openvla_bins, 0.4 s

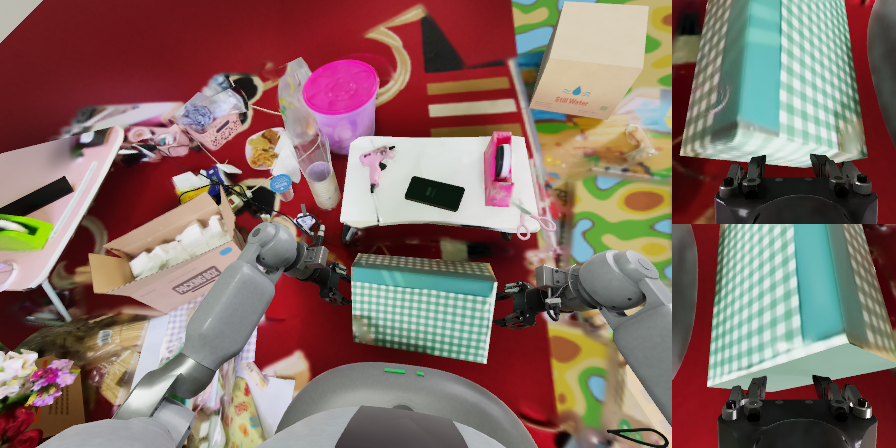R 376 210 807, -28 40 87, 22 -86 47, 51. L 43 184 888, 59 47 66, -15 87 -48, 49. Camera 1013, -17 -48 -86

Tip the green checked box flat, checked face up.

129 127 135 112 127 131 134 129 125 135 111 127 131 127
